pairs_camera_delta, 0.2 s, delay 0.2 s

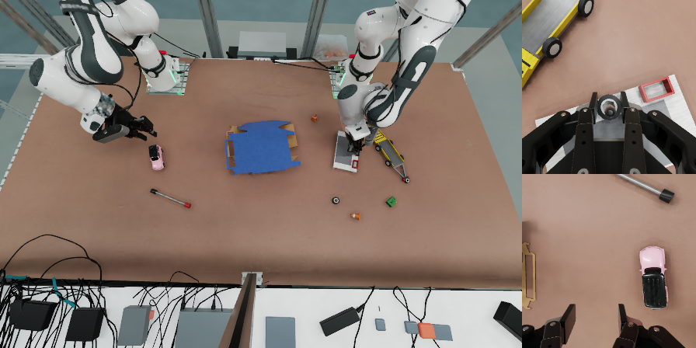R -456 -156 828, 33 31 89, -94 24 26, 50. L 471 -110 980, 46 54 71, -53 80 -27, 32. Camera 932, 1 -32 -95

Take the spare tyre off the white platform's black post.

R: position x=+0 y=+0 z=+0 | L: position x=+0 y=-11 z=-24 rotation rx=+0.6 ry=+0.0 rz=+0.0 grip=-32
